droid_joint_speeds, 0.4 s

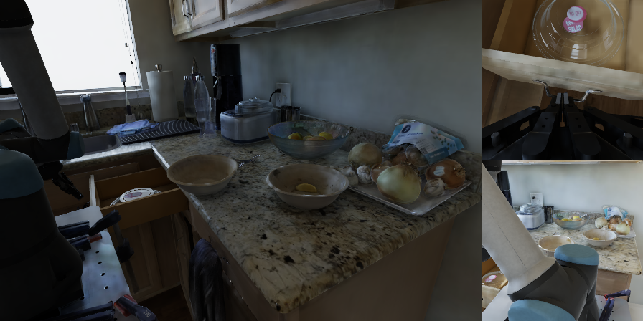R joints -103 -53 123 -169 -114 71, 87 513 -66, 43 4 -90, 7 -100 0, 1. Camera 108 -482 350, 52 77 -36, 82 -57 -4

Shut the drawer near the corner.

[0.00, 0.01, 0.00, -0.01, 0.00, 0.00, 1.00]
